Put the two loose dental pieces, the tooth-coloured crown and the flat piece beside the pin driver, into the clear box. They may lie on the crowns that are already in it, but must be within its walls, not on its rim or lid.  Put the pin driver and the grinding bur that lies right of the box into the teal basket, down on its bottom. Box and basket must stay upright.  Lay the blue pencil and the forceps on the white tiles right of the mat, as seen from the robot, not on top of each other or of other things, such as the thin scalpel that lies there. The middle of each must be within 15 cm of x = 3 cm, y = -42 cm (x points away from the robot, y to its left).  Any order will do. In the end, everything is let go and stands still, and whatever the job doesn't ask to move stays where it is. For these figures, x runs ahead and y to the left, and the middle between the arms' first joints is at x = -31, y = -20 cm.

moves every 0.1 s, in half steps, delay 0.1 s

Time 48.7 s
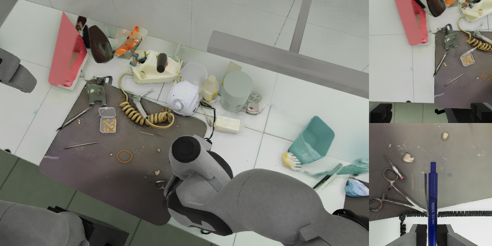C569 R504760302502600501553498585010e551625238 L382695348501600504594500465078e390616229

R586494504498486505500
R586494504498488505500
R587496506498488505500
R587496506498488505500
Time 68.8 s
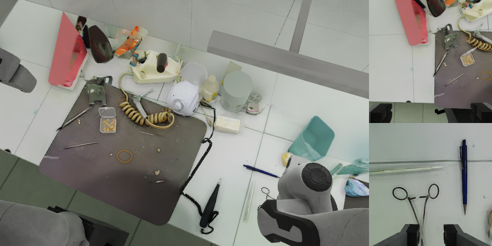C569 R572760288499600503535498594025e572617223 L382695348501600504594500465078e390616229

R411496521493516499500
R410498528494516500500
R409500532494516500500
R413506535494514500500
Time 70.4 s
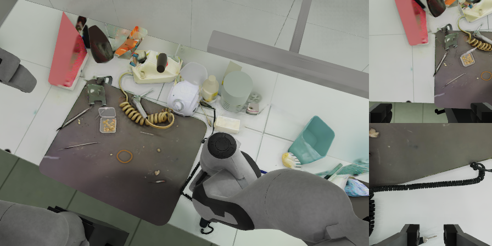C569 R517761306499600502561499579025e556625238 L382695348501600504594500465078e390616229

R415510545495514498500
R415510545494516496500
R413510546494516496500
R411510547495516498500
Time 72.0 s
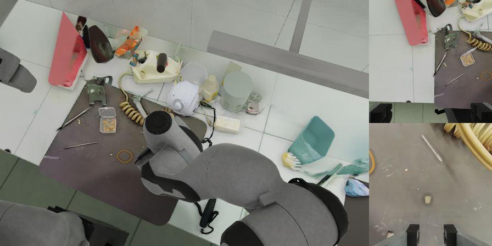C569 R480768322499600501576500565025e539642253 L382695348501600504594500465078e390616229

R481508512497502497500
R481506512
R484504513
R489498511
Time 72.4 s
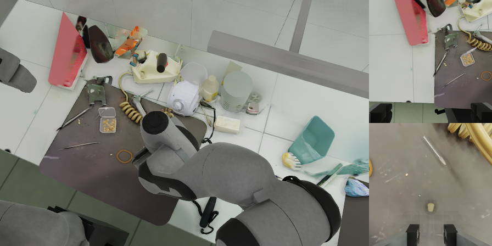C569 R478770323499600501577500564025e538644254 L382695348501600504594500465078e390616229

R493494509
R497492508
R497490508
R498490505
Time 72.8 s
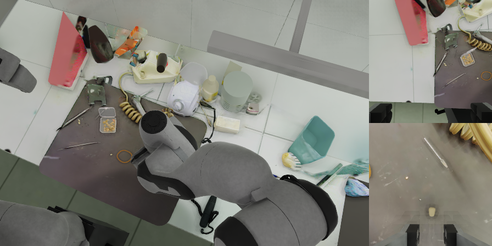C569 R477771323499600501577500564025e537645255 L382695348501600504594500465078e390616229

R496492506
R496494501
R496498500
hold
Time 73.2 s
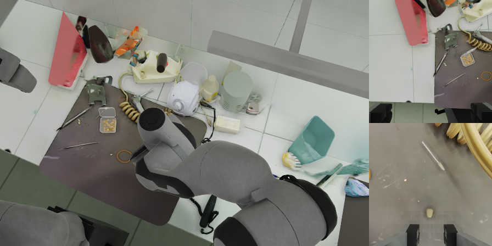C569 R477770324501600500577499564025e537645255 L382695348501600504594500465078e390616229

hold
hold
hold
hold
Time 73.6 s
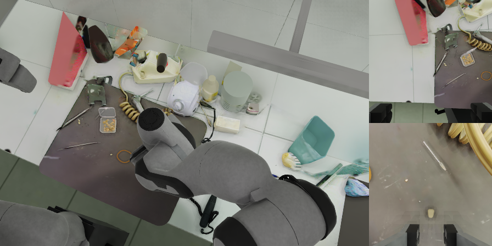C569 R477770324501600500577499564025e537646255 L382695348501600504594500465078e390616229

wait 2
R496508506
R493514509
R490520513
R488522513
R489516511
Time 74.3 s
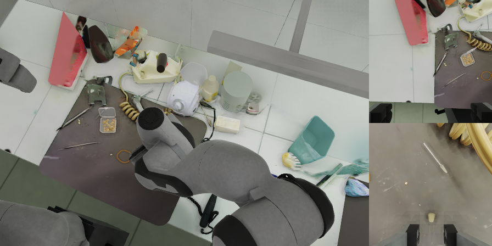C569 R476771325500600500577500564025e537647256 L382695348501600504594500465078e390616229

R491516506
R494516502
R496514501
R496512501
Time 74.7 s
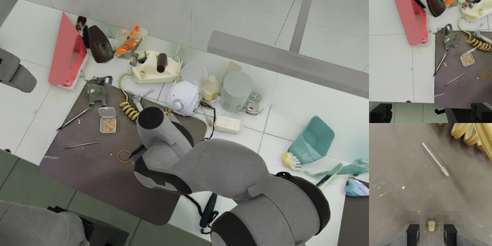C569 R475774326500600499577501563025e536649257 L382695348501600504594500465078e390616229

R497510503
R497508503
R497506503
R497504503
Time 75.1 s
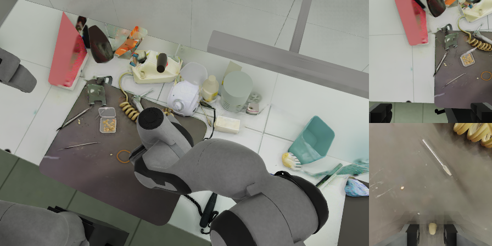C569 R475775326500600499577501563025e536650258 L382695348501600504594500465078e390616229

R499504503
R499504503
R499504503
R500504504
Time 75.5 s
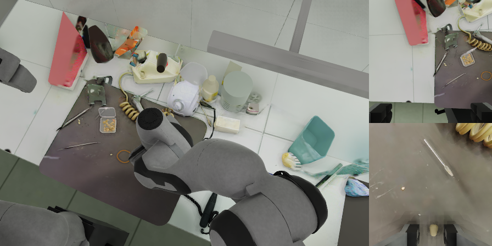C569 R475775325500600499577501564025e536651258 L382695348501600504594500465078e390616229

R501504504
hold
hold
hold
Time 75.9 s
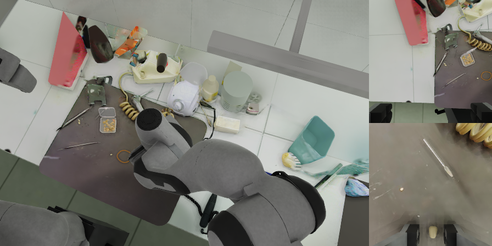C569 R475776326501600500577500564025e535651258 L382695348501600504594500465078e390616229

hold
R499500498501502502495
R499498498501502502495
R501498497500502500495
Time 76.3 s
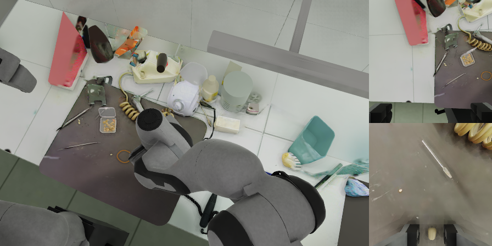C569 R475776326500600500577500564020e535651258 L382695348501600504594500465078e390616229

R501500497500500500495
R501500497500500500495
R501500497500500500495
hold
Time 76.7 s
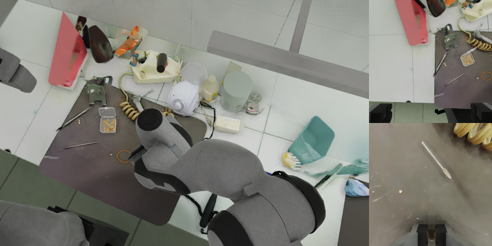C569 R474776326500600500577500563008e535651258 L382695348501600504594500465078e390616229

hold
hold
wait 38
R500500500500500500496
hold
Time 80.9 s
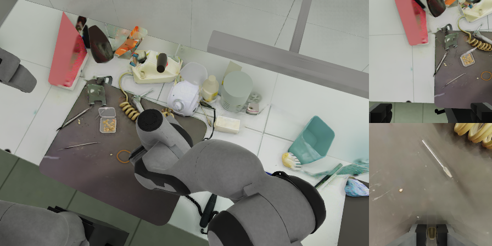C569 R475776326500600500577500563008e535651258 L382695348501600504594500465078e390616229

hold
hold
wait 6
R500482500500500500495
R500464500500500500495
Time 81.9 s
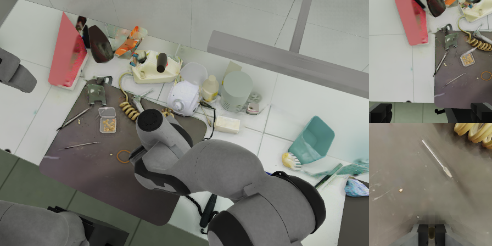C569 R475776326500600500577500563006e535650257 L382695348501600504594500465078e390616229

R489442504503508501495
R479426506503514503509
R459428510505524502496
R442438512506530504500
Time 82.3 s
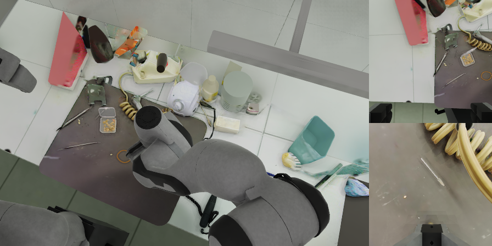C569 R472767329499600505581498559000e534647255 L382695348501600504594500465078e390616229

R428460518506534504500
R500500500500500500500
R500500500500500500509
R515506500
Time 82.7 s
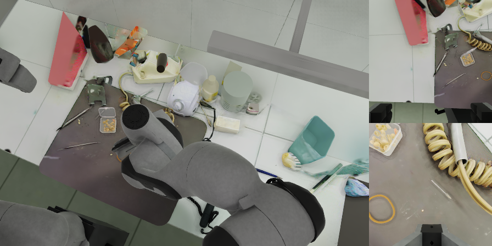C569 R466763329498600509585497552000e532645253 L382695348501600504594500465078e390616229

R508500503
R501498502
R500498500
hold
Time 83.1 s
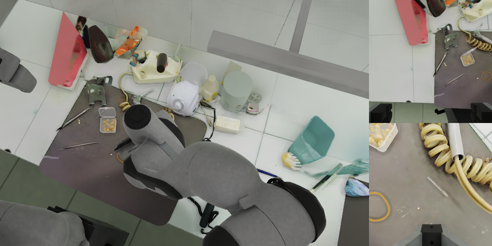C569 R467763329499600509585496552000e532645252 L382695348501600504594500465078e390616229

hold
R507490497499498503516
R512478493499498503516
R524486486494508502521
R535498479490518502510
R536516477488526503507
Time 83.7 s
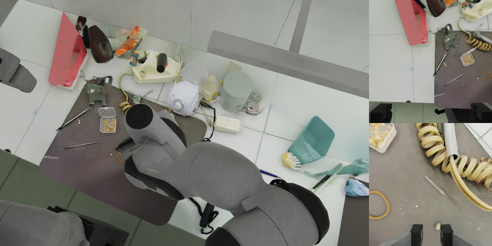C569 R469761329499600509586497550021e533643252 L382695348501600504594500465078e390616229

R531526476487530501500
R522526480487528501500
R512526487491524499500
R506524493494518500500
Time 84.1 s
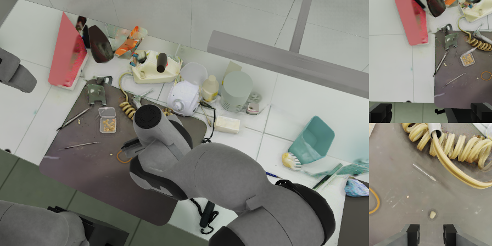C569 R474764326499600504592500540024e535642252 L382695348501600504594500465078e390616229

R503524497494514500500
R499528498494512500500
R497532499494512500500
R496534501494512500500
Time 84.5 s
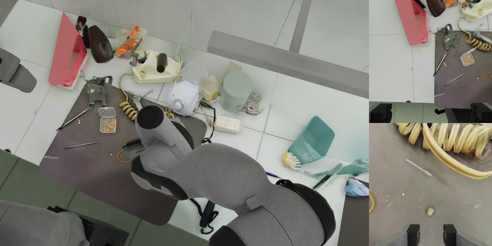C569 R475766325499600502594500534024e535643252 L382695348501600504594500465078e390616229

R494528502496510500500
R493522505496508501500
R491516506
R490514508
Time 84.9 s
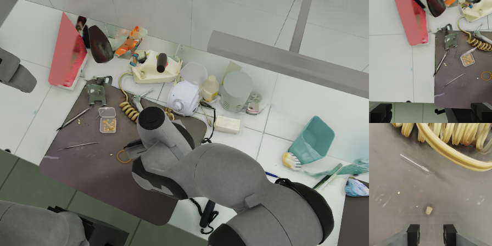C569 R476768324499600500595501531024e534644253 L382695348501600504594500465078e390616229

R490514508
R490514508
R490512508
R492510507
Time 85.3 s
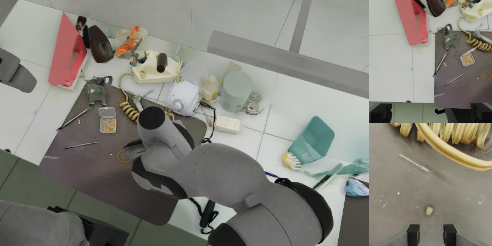C569 R476769325499600500595501530024e534644253 L382695348501600504594500465078e390616229

R493506505
R494502502
hold
hold
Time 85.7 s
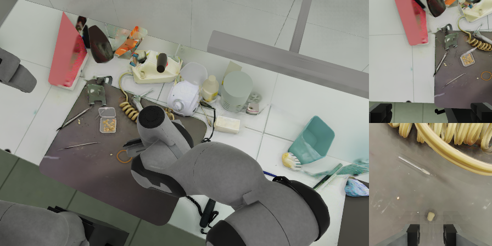C569 R475770326498600500596502529024e534646254 L382695348501600504594500465078e390616229

hold
R504498499
R504498499
R504498499
R504498499
R504498499
R504498499
R504498499
R503498497
R503498497
R501498497
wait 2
R501504502500514500500
R498510505500528500500
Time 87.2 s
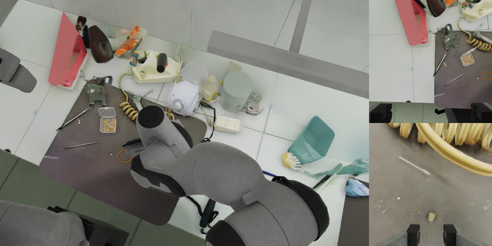C569 R475770326498600500596502528024e533646254 L382695348501600504594500465078e390616229

R497516508500542500500
R494520511502546499500
R492520512502534499500
R489522511502520499500
